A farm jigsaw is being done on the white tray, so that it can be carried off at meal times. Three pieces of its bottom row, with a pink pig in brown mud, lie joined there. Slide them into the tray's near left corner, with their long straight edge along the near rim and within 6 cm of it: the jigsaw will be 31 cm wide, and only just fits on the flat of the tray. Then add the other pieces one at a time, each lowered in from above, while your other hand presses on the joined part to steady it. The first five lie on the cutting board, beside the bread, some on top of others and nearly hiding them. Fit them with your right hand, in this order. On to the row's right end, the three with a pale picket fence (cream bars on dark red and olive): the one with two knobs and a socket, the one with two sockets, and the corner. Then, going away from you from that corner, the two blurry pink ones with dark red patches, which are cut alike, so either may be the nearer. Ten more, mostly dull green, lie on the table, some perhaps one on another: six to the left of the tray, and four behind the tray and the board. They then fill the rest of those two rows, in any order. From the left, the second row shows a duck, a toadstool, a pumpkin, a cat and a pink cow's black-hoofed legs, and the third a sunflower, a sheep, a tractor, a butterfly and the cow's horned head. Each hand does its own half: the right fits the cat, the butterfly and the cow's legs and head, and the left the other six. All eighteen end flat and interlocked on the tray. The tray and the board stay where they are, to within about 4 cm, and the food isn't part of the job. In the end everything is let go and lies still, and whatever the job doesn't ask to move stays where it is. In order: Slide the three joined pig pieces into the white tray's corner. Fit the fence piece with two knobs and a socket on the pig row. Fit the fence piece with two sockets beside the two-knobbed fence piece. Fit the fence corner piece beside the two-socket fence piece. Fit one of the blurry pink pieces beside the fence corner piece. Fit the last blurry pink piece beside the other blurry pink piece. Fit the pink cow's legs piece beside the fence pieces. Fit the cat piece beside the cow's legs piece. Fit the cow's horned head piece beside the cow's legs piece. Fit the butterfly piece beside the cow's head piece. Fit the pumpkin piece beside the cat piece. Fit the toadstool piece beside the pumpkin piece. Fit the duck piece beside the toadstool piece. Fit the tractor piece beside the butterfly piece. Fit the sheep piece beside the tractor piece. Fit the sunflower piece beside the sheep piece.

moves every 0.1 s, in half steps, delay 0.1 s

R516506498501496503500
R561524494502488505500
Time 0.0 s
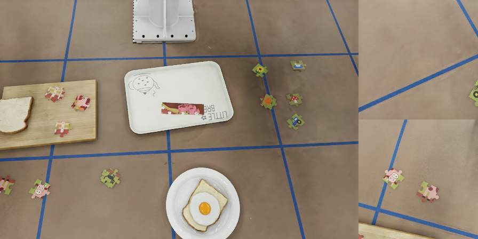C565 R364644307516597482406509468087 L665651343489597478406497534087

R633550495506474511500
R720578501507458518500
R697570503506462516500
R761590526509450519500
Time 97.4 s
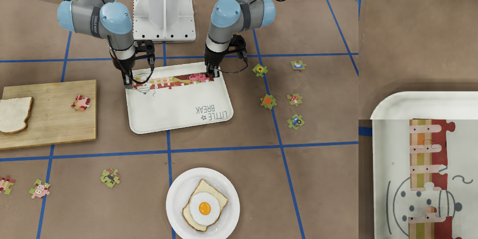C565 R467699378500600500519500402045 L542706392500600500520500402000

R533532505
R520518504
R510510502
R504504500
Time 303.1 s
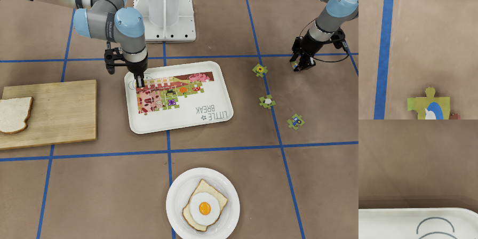C565 R476705380500600500481500598000 L633707409500600500517500401045

hold
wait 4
L500490500
L500480500
L500456500500518500490
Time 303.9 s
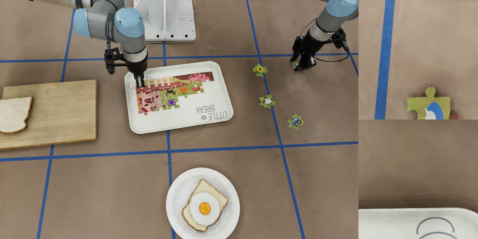C565 R476705380500600500481500598000 L634706409500600500517500401045

L500434500500534500490
L500416500500548500490
L500404500500558500490
L500398500500562500490
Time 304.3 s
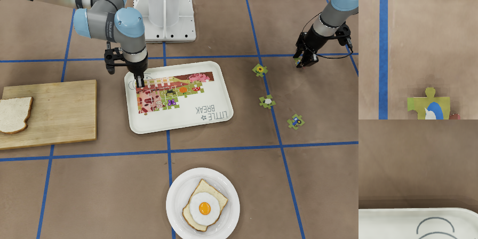C565 R476705380500600500481500598000 L634699409500600500506500400045

L500396500500566500490
L499396502500566500490
L499396502500566500490
L499394502500566500490
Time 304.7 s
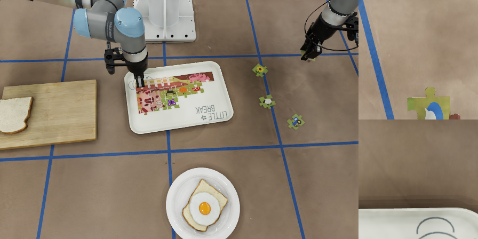C565 R476705380500600500481500598000 L634687409500600500479500402045

L500394500500566500490
L500420500500598500490
L500444500500628500490
L500468500500656500490
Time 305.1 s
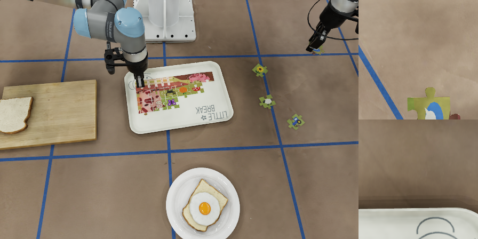C565 R476705380500600500481500598000 L634675409500600500450500413045

L500484500500674500490
L500494500500682500490
L500498500500690500490
L500500500500650500490
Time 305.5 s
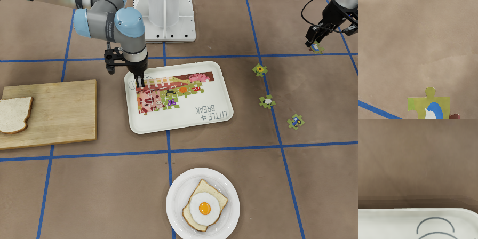C565 R476705380500600500481500598000 L634672409500600500408500461045

L500500500500608500490
L500500500500570500490
L500500500500538500490
L500500500500518500490
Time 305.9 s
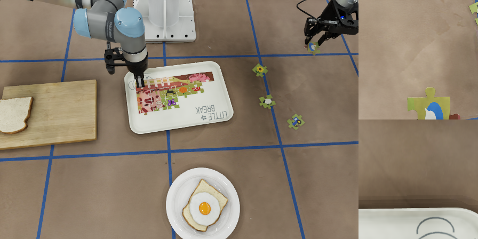C565 R476705380500600500481500598000 L634672409500600500401500510045

L500500500500508500490
hold
hold
hold
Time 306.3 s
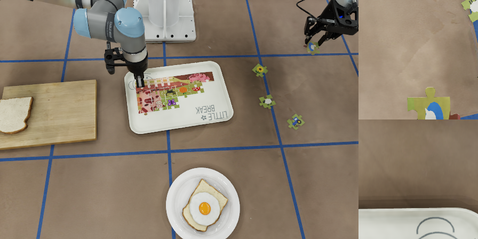C565 R476705380500600500481500598000 L634672409500600500401500516045

hold
L494504498500502500490
L482516486500512500490
L461534470501526498490
L432556451501542498490
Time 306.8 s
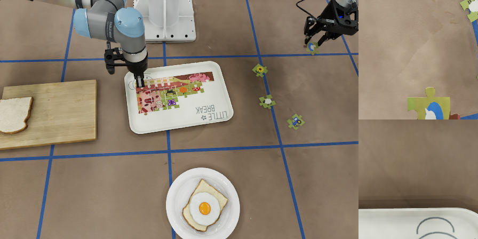C565 R476705380500600500481500598000 L633673409500600500402500518045

L400574435501558498490
L367588420500574500490
L334596411500586500490
L302598408500596500490
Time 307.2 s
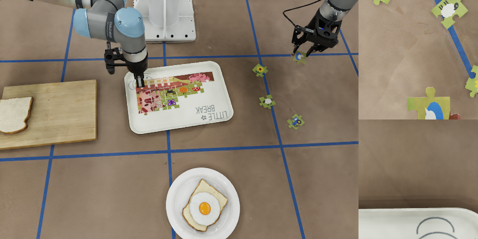C565 R476705380500600500481500598000 L622680401500600500408500539045

L276594409500602500490
L319570430500580500490
L307560438500580500490
L295548444500580500490
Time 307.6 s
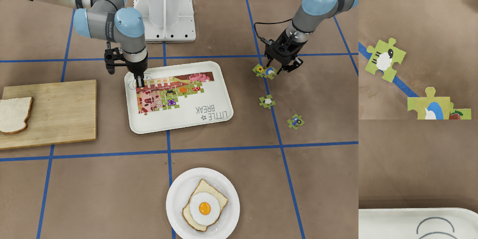C565 R476705380500600500481500598000 L599691391500600500430500571045

L280542450500584500490
L273532456500584500490
L286522466500578500490
L315512474500566500490
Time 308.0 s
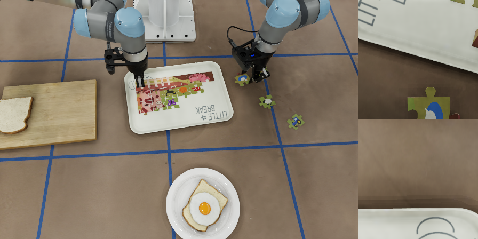C565 R476705380500600500481500598000 L574697385500600500457500590045

L360506485500548500490
L408502491500532500490
L445502496500518500490
L470502498500510500490
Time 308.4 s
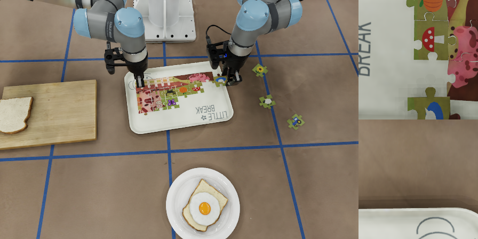C565 R476705380500600500481500598000 L556697382500600500479500598045

L485502500
L491502500
L496502500
hold
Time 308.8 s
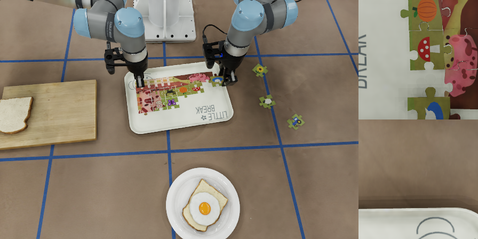C565 R476705380500600500481500598000 L554698382500600500482500598045

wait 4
L488514497
L466538494
L452552490
L456546492
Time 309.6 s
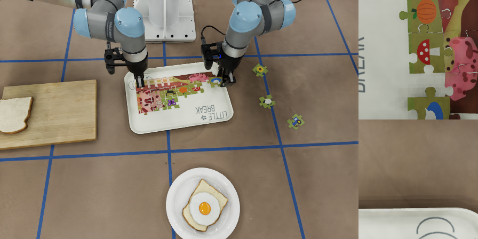C565 R476705380500600500481500598000 L552700382500600500482500598045

L467532495
L482518497
L490508498
L494504498
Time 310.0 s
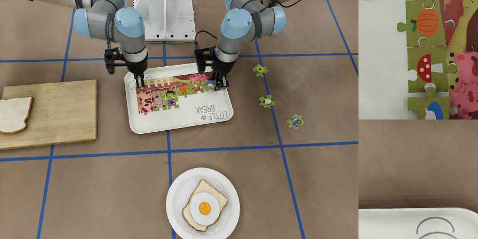C565 R476705380500600500481500598000 L548704381500600500482500598045

hold
hold
hold
hold
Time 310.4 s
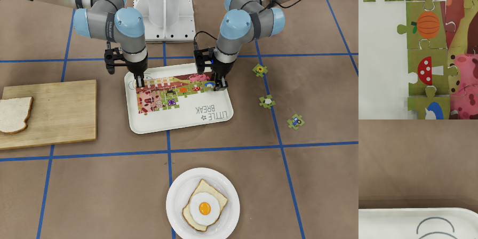C565 R476705380500600500481500598000 L547705381500600500482500598045

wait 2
L502500501
L502502501
L502504501
L502506501
L502508501
L502508501
L502506501
L502504501
hold
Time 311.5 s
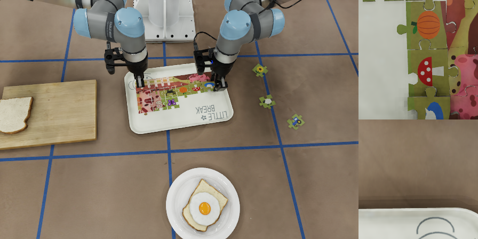C565 R476705380500600500481500598000 L547705381500600500482500598045

hold
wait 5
L500500500500500500514
L500500500500502500510
L500500500500500500510
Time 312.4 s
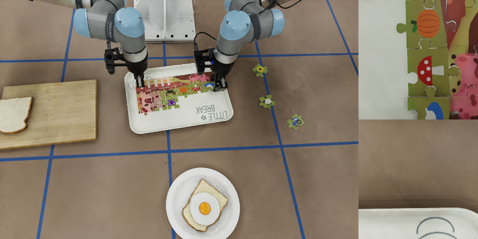C565 R476705380500600500481500598000 L548706381500600500482500598045

L500500500500500500510
L500490500
L500480500
L500456500
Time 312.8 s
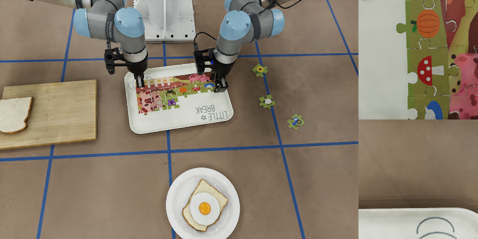C565 R476705380500600500481500598000 L548705381500600500482500598055

L498434499
L499416497
L499406497
L501400498
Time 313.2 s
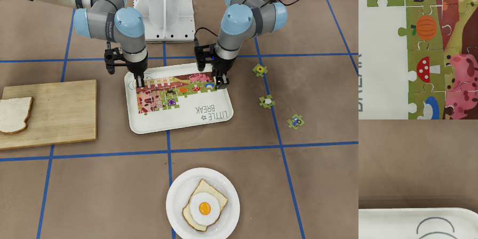C565 R476705380500600500481500598000 L547699381500600500482500598055

L501398498
L499420497
L499444497
L499466497
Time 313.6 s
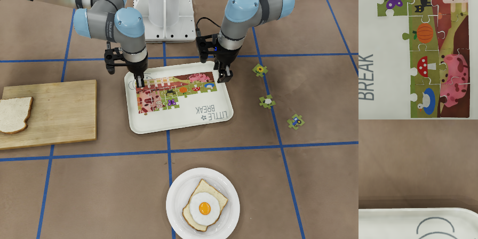C565 R476705380500600500481500598000 L548688381500600500482500598055

L499482497
L499490497
L498492499
L498494499
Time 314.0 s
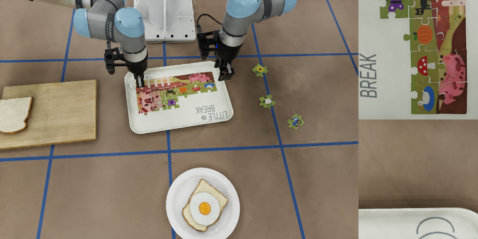C565 R476705380500600500481500598000 L548686381500600500482500598055

L498496499
hold
hold
hold
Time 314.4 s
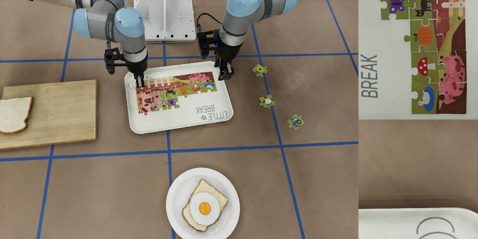C565 R476705380500600500481500598000 L548685381500600500482500598055

hold
L488524497
L466574494
L443624495500498500500
L438638497
L452612501
L468576504
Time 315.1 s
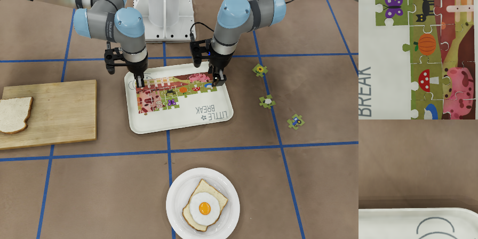C565 R476705380500600500481500598000 L542696380500600500481500598055

L483544504
L492522503
L495512502
L497506501
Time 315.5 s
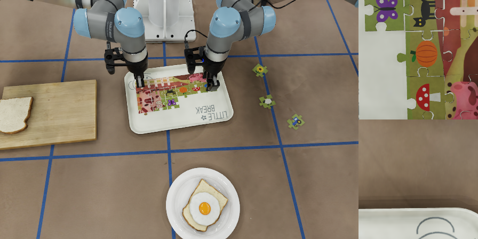C565 R476705380500600500481500598000 L539703380500600500481500598055

hold
hold
hold
hold
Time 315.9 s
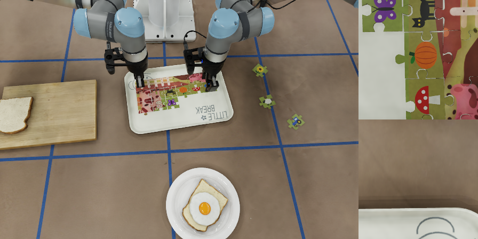C565 R476705380500600500481500598000 L539704380500600500481500598055

hold
hold
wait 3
L503502499500498500460
L503502499500498500460
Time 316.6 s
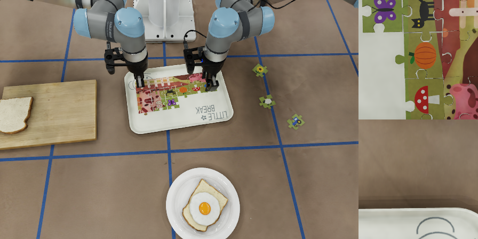C565 R476705380500600500481500598000 L539703380500600500481500598055

L502504501500498500460
L500504500
L500506500500500500460
L500508500500500500472
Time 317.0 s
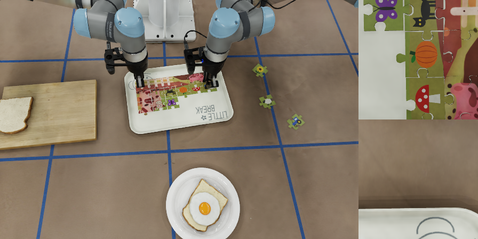C565 R476705380500600500481500598000 L539703380500600500480500598021

L500508500500500500485
L500510500500500500485
L499510502500500500495
L499510502
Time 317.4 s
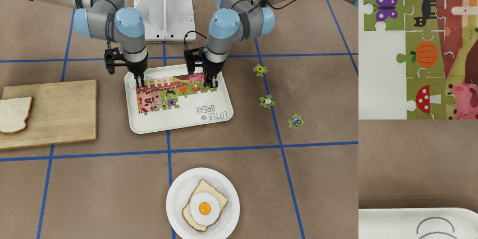C565 R476705380500600500481500598000 L539704380500600500480500598000

L499510502
L499508502
L499508502
L498506504
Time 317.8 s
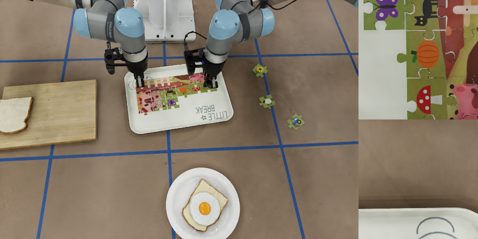C565 R476705380500600500481500598000 L539704380499600500480500598000

L498506504
L498504504
L499504502
hold
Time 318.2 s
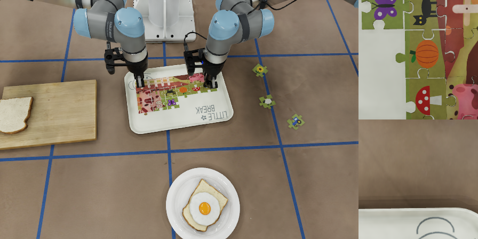C565 R476705380500600500481500598000 L539705380500600500480500598000

hold
hold
hold
hold
hold
hold
hold
hold
hold
hold
hold
L500502500
hold
hold
hold
hold
hold
hold
hold
L500502500
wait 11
L500492500
L500482500
L508468501501500498540
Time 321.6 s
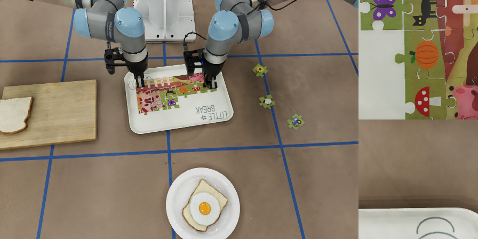C565 R476705380500600500481500598000 L539706380500600500480500598000

L515454505501500498540
L522446505500500500540
L530442506500500500540
L532440507500500500540
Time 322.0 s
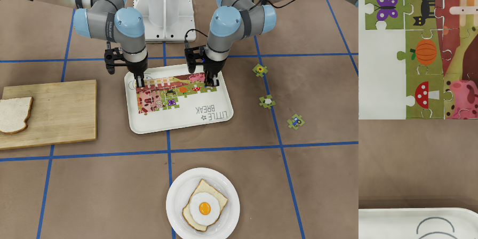C565 R476705380500600500481500598000 L540701380500600500480500598020

L534438508500500500528
L534438508500500500515
L534436508500500500515
L534436508500500500505
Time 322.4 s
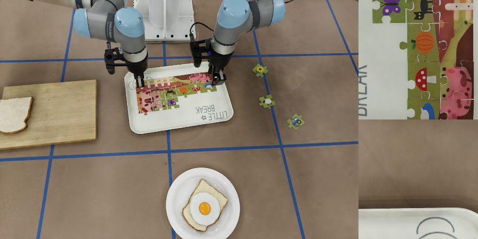C565 R476705380500600500481500598000 L544694381500600500480500598052

L534436508
L527452507
L520466504
L512480503
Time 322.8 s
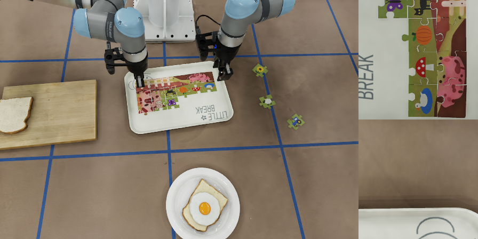C565 R476705380500600500481500598000 L547687382500600500480500598055

L508490501
L504494502
L504496502
hold
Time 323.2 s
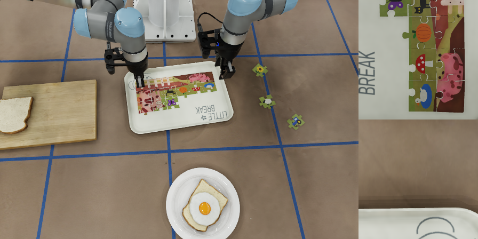C565 R476705380500600500481500598000 L548685382500600500480500598055

hold
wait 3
L487524494
L460574487
L434624480
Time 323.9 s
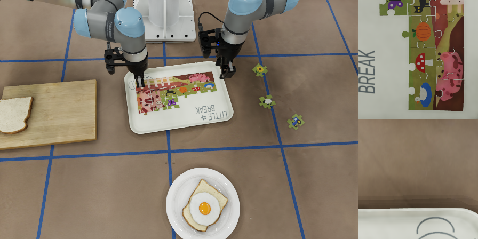C565 R476705380500600500481500598000 L549686382500600500480500598055

L427636483
L440610487
L459574493
L475542498
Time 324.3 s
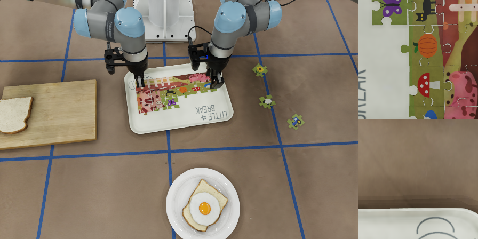C565 R476705380500600500481500598000 L542699380500600500480500598055

L487522501
L491512500
L496506500
hold
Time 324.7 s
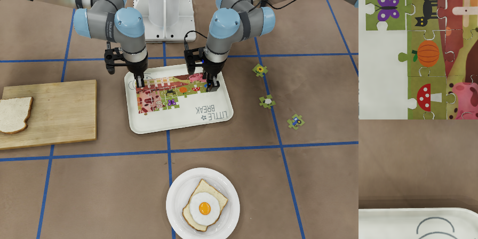C565 R476705380500600500481500598000 L539703380500600500480500598055

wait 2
L502496501
L502496501
L502496501
hold
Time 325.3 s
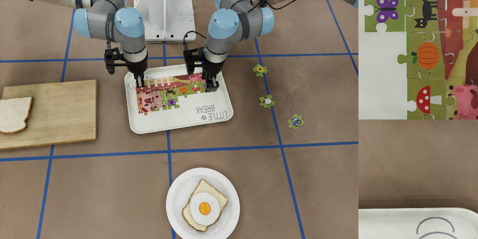C565 R476705380500600500481500598000 L539703380500600500480500598055

hold
hold
hold
L501502498500502500460
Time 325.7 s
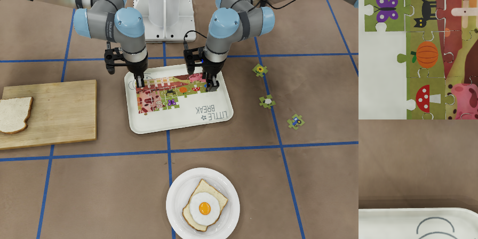C565 R476705380500600500481500598000 L539703380500600500480500598055

L501502498500502500460
L501504498500502500460
L500504500
L500506500500500500460
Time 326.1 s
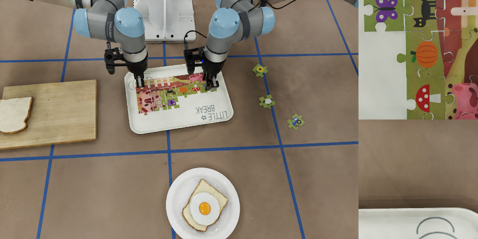C565 R476705380500600500481500598000 L539703380500600500481500598035

L500506500500500500472
L500508500500500500485
L500508500500500500485
L500510500500500500495
